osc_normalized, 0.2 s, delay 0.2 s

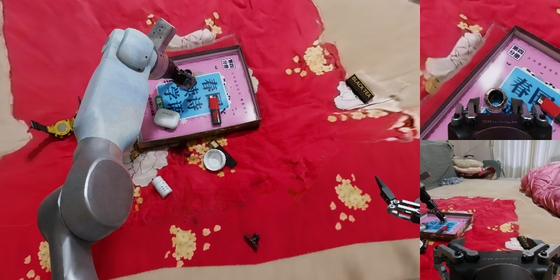R 415 -327 197, 92 27 -29, 28 -96 -1, 103. L 765 58 26, 28 -37 -89, -74 -67 4, 56. Camera 184 75 1030, 37 -5 -93, -13 -99 0

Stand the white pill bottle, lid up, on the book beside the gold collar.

[0.000, 0.000, 0.000, 0.000, 0.000, 0.000, -1.00, -0.028, 0.030, 0.162, 0.000, 0.000, 0.000, -0.09]
